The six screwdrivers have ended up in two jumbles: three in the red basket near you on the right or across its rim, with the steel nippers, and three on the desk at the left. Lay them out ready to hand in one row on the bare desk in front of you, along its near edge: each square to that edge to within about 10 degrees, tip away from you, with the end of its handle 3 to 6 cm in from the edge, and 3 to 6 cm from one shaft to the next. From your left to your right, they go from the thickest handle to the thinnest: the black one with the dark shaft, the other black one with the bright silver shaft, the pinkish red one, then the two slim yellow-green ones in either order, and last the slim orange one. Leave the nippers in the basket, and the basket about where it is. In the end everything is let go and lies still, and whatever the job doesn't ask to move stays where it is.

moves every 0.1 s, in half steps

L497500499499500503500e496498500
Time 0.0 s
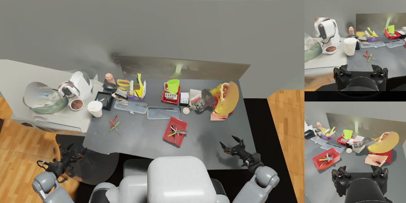C566 R617800320466562571590499544090e589780196 L395803310529555579594499467089e426775188

L488502499496504506500e483490497
L474502497495508513500e462478496
L462504496492512520500e445466494
L451504495488516526500e430452494
L443500502486520531500e415440500
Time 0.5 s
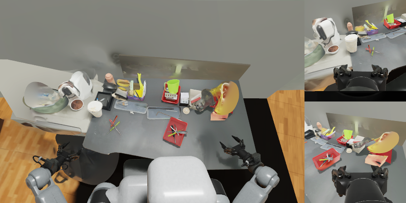C566 R617800320466562571590499544090e589780196 L386803310527564572589512456089e413767188

L437498504486524536500e407428506
L436494511486528538500e403418517
L437490522483532542500e397408531
L444486535483538542500e396398547
L453486545483544542500e400392565
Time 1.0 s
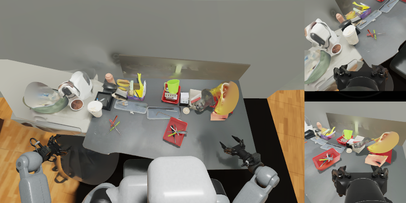C566 R617800320466562571590499544090e589780196 L370799316520581555563533429089e388744196

L462490554480546541500e408390581
L479492566479550539500e418392601
L498496577481554538500e432396616
L517506583481556534500e449404628
L536516587481558529500e465416640
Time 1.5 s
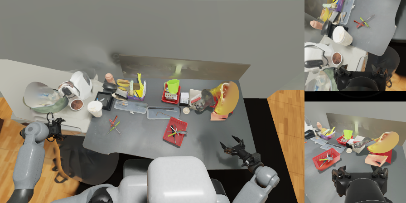C566 R617800320466562571590499544090e589780196 L369797335512594533509532406089e371719224

L554526587480558528500e481430648
L572536583481558525500e497444651
L592546577483558520500e511458649
L595552562482556518500e525470641
L604558551482554513500e536484636
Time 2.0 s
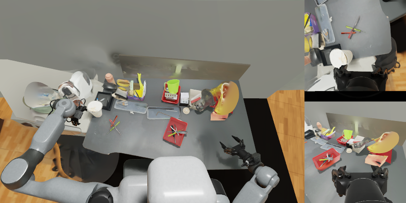C566 R617800320466562571590499544090e589780196 L390807356506599514454515412089e372706261

L605560542483548511500e543496624
L602560530484544508500e548504610
L600556522487540504500e547510595
L586548516490532503500e544512576
L571540507492526502500e538512559
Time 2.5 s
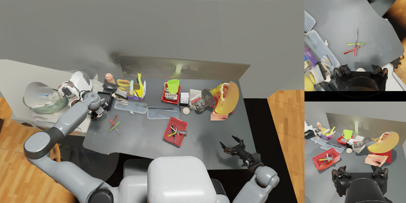C566 R617800320466562571590499544090e589780196 L416820363503600500425503434089e383707286

L550530502493520504500e529510541
L529520499495510503500e517508525
L509508500e506504508
hold
hold
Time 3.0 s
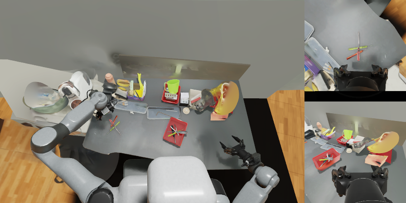C566 R617800320466562571590499544090e589780196 L421823364502600497421500439089e386708291

hold
hold
L500504500500500500460
L500508500500500500460
L500506500500500500460
L501506502500500500469
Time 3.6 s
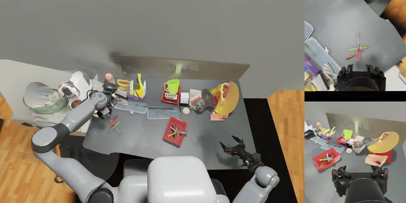C566 R617800320466562571590499544090e589780196 L421824363502600497421500439048e386709291

L501508502502500499481
L503510501500500500491
L500510500
L500510500
L499508498
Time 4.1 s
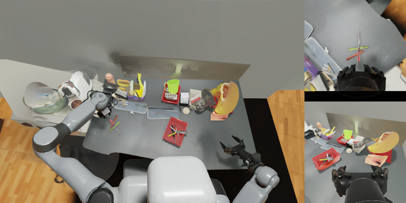C566 R617800320466562571590499544090e589780196 L422826364502600497421500438030e387710292

L500510500
L500510500
L500512500
L500512500
L500510500
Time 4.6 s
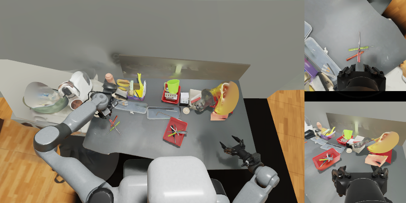C566 R617800320466562571590499544090e589780196 L422828364502600497421500439030e387710292

L498510501
L498510501
L498510501
L500510500
L500510500
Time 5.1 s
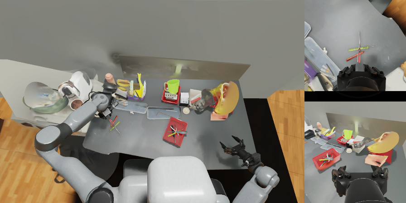C566 R617800320466562571590499544090e589780196 L422830364502600497421500438030e388711293

L500512500
L498510501
L498510501
L498510501
L500512500
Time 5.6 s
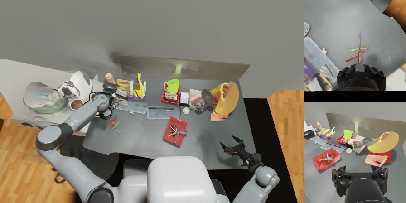C566 R617800320466562571590499544090e589780196 L422832364502600497421500439030e388712294

L500512500
L498512501
L497508499
L497508499
L500510500
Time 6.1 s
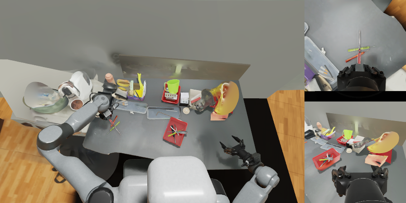C566 R617800320466562571590499544090e589780196 L422834364502600497421500439030e389713294

L500512500e506492508
L500510500e506492508
L496508502
L497508504
L498510501
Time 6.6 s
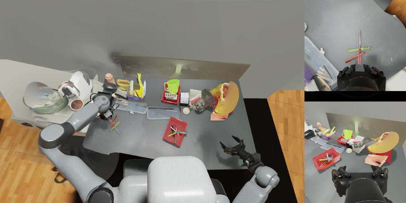C566 R617800320466562571590499544090e589780196 L422837364502600497421500438030e390713295

L500510500
L500510500
L498510501
L497512499
L497512499e506492508
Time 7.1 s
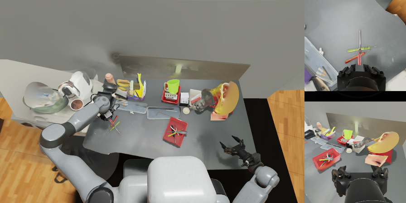C566 R617800320466562571590499544090e589780196 L422839364502600497421500438030e391714296

L498512501e507492510
L496508502
L498508501
L500510500
L498510501
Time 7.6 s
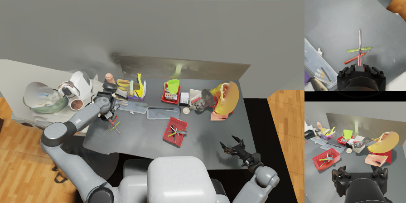C566 R617800320466562571590499544090e589780196 L422841364502600497421500438030e392713298

L498510501
L498512501
L498512501
L497510499e509492509
L497510499e509490509
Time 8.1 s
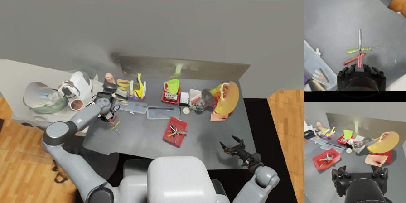C566 R617800320466562571590499544090e589780196 L422844364503600497421500438030e393714299

L496508502
L497508504
L500510500
L500512500
L498512501
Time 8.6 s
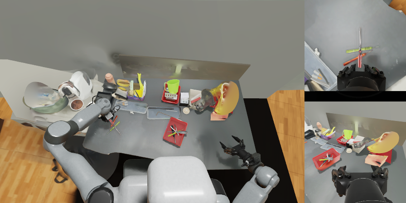C566 R617800320466562571590499544090e589780196 L422846364502600497421500438030e394714300

L498510501
L497510499
L497510499e509492509
L498510501e510490511
L496508502
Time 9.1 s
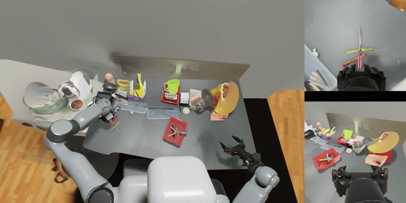C566 R617800320466562571590499544090e589780196 L422848364502600497421500439030e396714301

L496510502
L500500500
L500500500
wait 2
L499490498
L499480498
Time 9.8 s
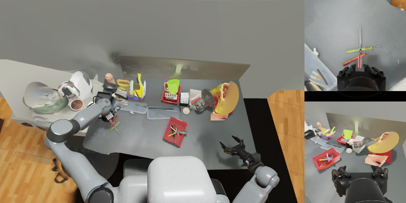C566 R617800320466562571590499544090e589780196 L422847364502600497421500438029e396713301

L501484502
L503494501
hold
hold
L502498499500500500470
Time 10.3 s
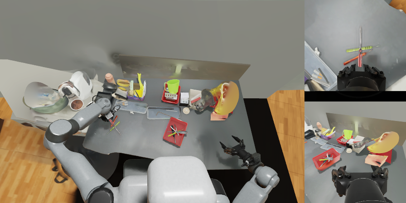C566 R617800320466562571590499544090e589780196 L422846364502600497421500438024e395712301

L502498499500500500470
L500498500502500499481
L500500500502500499488
L500500500500500500488
L501500502500500500488
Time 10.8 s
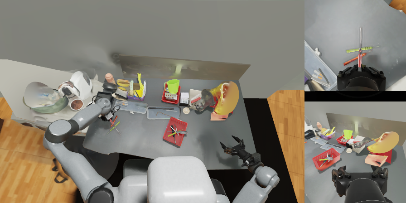C566 R617800320466562571590499544090e589780196 L422846364502600498421500438013e395712301

L501486502
L498472501
L515460486499484498490
L535456472498468496490
L548456463498464496490
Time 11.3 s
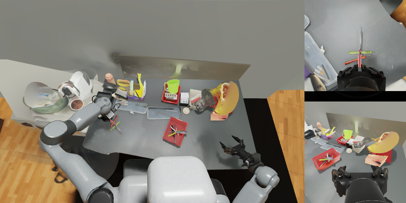C566 R617800320466562571590499544090e589780196 L424839361503600497430500429013e393709298

L551454459501464497490
L533472472502434499490
L517490489499404498490
L504502496499392498490
L498502501500390500490
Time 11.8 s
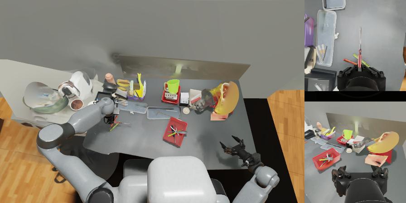C566 R617800320466562571590499544090e589780196 L432833354505600500493501400013e390710295

L498500501500392500490
L499500503502392499490
L475494508502420508490e583366564
L449492510502438513490e560404540
L447492511502462513490e537442520
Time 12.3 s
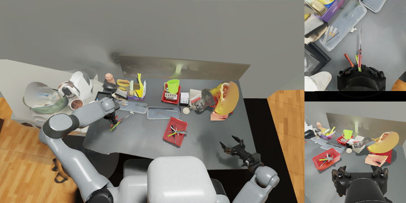C566 R617800320466562571590499544090e589780196 L437834352507600503554498416013e400696303

L468494507502492508490
L495502498
hold
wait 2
L506502499e501500502
L526506498502498495490e504504503
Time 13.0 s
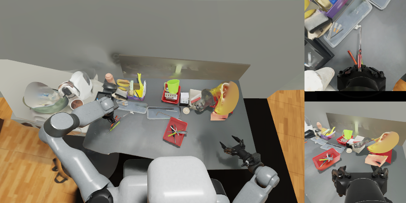C566 R617800320466562571590499544090e589780196 L434833353504600504557501418013e401694304

L555512495504494489490e505506506
L579518492506494486490e509510509
L599520489508492480490e511514513
L609520482507486479490e511516513
L612518474506480481490e513518513
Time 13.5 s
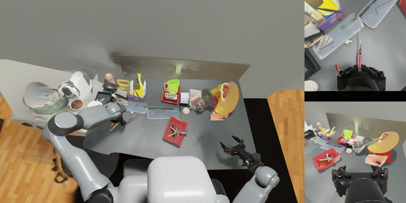C566 R617800320466562571590499544090e589780196 L456838352518598513566498425013e404697307

L611518467505476482490e517520516
L602518458502472486490e517522516
L586518448499466489490e516522514
L571518436495464494490e516522514
L551518423489464501490e516524514
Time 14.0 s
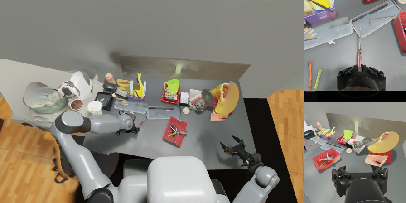C566 R617800320466562571590499544090e589780196 L477842343522596520584492446013e407701310

L535516413487466506490e518524513
L521514407485468510490e515522513
L508512404482472513490e514520511
L500508411482478513490e513518509
L497504421486482512490e510514506
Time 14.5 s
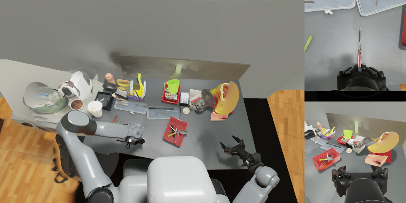C566 R617800320466562571590499544090e589780196 L481845321507599511596496473012e411706313

L494500438489486510490e507512505
L500498460492494506490e504508503
L503498483e503504501
L503500496
hold
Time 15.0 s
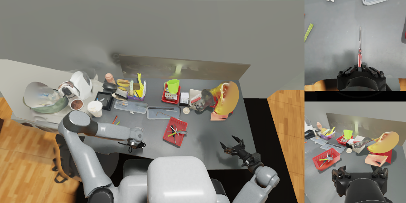C566 R617800320466562571590499544090e589780196 L480845312501600506598500479012e412708314

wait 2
L502504499
L502508499
L500510500
L499510503e490520494
L499510503e488522493
L500510500
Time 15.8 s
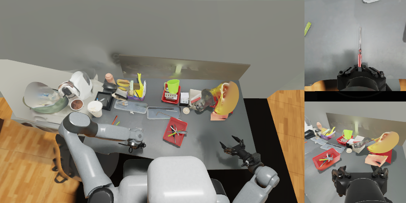C566 R617800320466562571590499544090e589780196 L480848312501600506598500479012e411711313

L501508502
L499508503
L500508504
L500500500
hold
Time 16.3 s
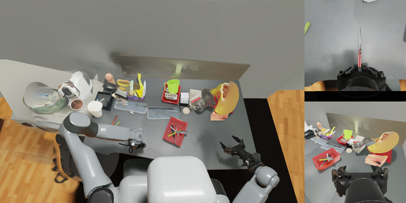C566 R617800320466562571590499544090e589780196 L480848312501600506598500479012e411712313

hold
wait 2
L500500500500500500516
L500500500500500500516
L500498500500500500514
L500500500500500500505
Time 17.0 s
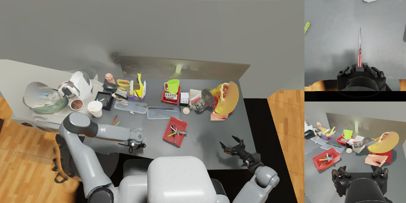C566 R617800320466562571590499544090e589780196 L480848312501600506598500479027e411712313

hold
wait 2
L500486500
L500472500
L486458516500518500500
L472454529500534500500
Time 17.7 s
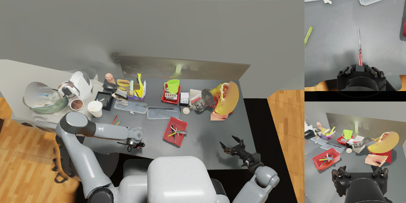C566 R617800320466562571590499544090e589780196 L479844312502600505596500474028e410708312

L459454543500528500500e474452479
L455456540500520500500
L472474529503510501500
L490492512
hold
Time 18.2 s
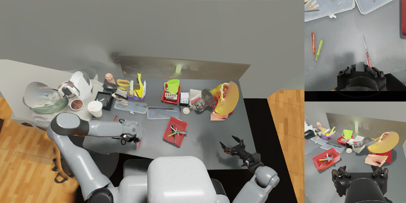C566 R617800320466562571590499544090e589780196 L471836320502600506591501459028e405700308

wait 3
L496504506e503498501
L487512524e506496504
L469524551501498497500e510490506
L448530575e512484507
L423532592502496499500e515482508
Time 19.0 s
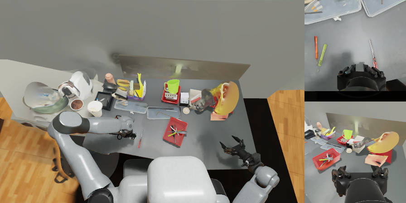C566 R617800320466562571590499544090e589780196 L465841329505600505591497458028e407698309

L407526602e518480509
L390516603e520480508
L387502601e520480508
L385492593503500505500e517480507
L397484580504500507500e516482505
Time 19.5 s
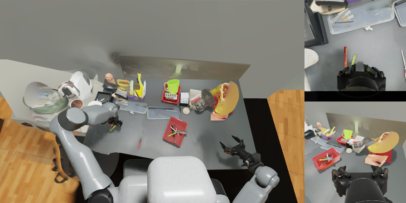C566 R617800320466562571590499544090e589780196 L443843349505600505591497458028e411693311

L418480560503498505500e511486504
L450484538e507490501
L476492519e503496501
L494498505
hold
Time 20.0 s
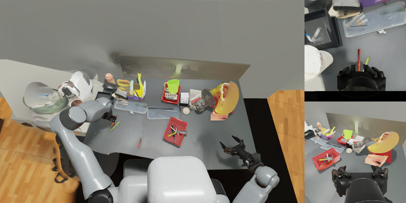C566 R617800320466562571590499544090e589780196 L432841357503600506591500459028e413691312

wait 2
L500506504
L502510508
L504514504e539498521
L505512506e547492523
L496510506
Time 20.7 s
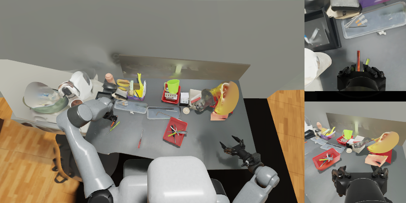C566 R617800320466562571590499544090e589780196 L432843359503600506591500459028e419691315

L496510506
L502510504e529500514
L504510503e534498514
L496510502
L496510500
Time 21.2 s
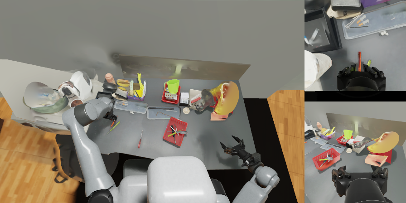C566 R617800320466562571590499544090e589780196 L432845359503600506591500459028e424692317

L501512497
L502510499e520504508
L503510501e523504511
L498510501
L497512499
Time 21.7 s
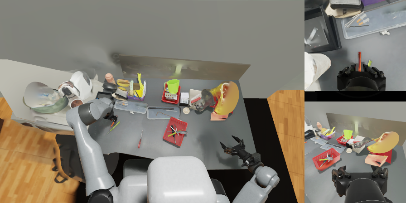C566 R617800320466562571590499544090e589780196 L432847359503600506591500459028e427693319

L502510499
L502506499
hold
hold
hold
L503502501500500500471
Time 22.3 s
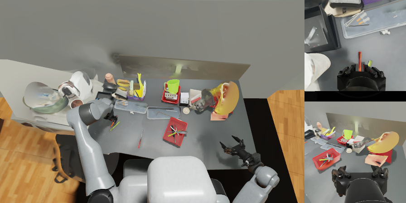C566 R617800320466562571590499544090e589780196 L432848359503600506591500459023e427694319

L501502502500500500471
L500500500500500500482
L500500500500500500493
L502500499500500500493
L500500500500500500493
L502486499
L502472499
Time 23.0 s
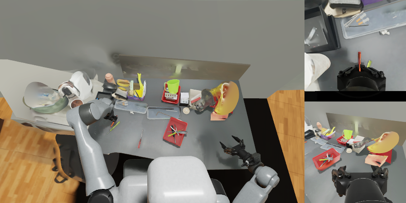C566 R617800320466562571590499544090e589780196 L433847359503600506591500459007e428692319

L519456488498516501493
L539448474495532503493
L559444466496540502493
L562446463500540500493
L566446458500538500493
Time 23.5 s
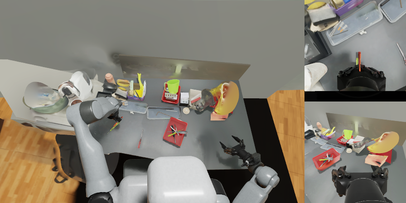C566 R617800320466562571590499544090e589780196 L441835354503600504577501437007e433680317

L570446456498538501493
L545468473498566501493
L516490488499592498493e495490494
L496500493498596501493e482502495
L503500496499594498493
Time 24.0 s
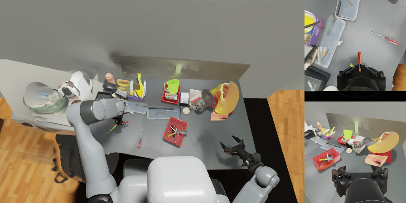C566 R617800320466562571590499544090e589780196 L448828350505600501513501401007e436673315

L507500496499596498493
L496500496499596503493e499496498
L496500496499596503493e487500495
L504500496499594498493
L503500496499596498493
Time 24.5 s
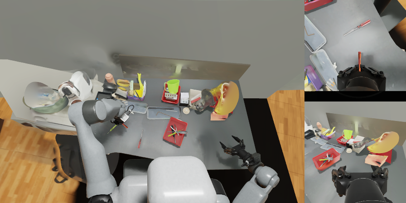C566 R617800320466562571590499544090e589780196 L448828352504600497429501430007e438672314

L496498497498596501493e489498496
L495500498499554503493e476502496
L504500500501510497493
L504502498
hold
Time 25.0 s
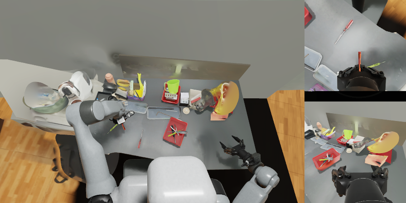C566 R617800320466562571590499544090e589780196 L448828353503600496410501456007e436672314

hold
hold
L509508491498504501493e502506504
L535526467493516504493e502524513
L569548437488530504493e502546521
L604564413485540501493e501568529
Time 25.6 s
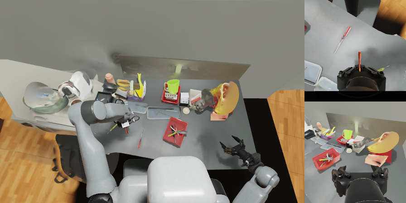C566 R617800320466562571590499544090e589780196 L456835345499600491405496470007e436678317

L625568400486546498493e500586531
L644560400491548495493e499598530
L654544406497546490493e498604523
L660526418502540486493e499604516
L647510436505532484493e500598509
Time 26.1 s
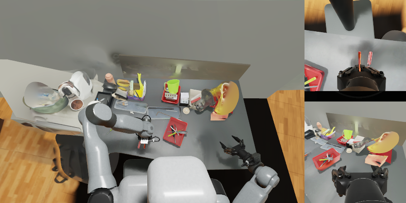C566 R617800320466562571590499544090e589780196 L492846325499599490401500510007e436702323

L630498451508524485493e500584504
L600492468507516488493e500566500
L564492480504508489493e500540500
L525496492e500514500
L504498498
